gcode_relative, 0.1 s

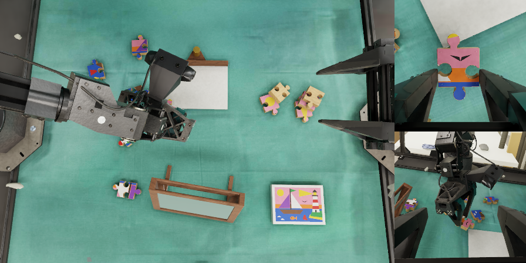R -3 -177 269, -2 100 -5, 99 3 16, 65. L 26 84 46, 30 -12 -95, -41 -91 -2, 37. Camera -133 8 664, 19 1 -98, 1 -100 0

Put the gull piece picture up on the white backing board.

T2 G91 G1 X7.6 Y-12.5 Z0.0 A-0.2 B-0.5 C3.4 S25.5
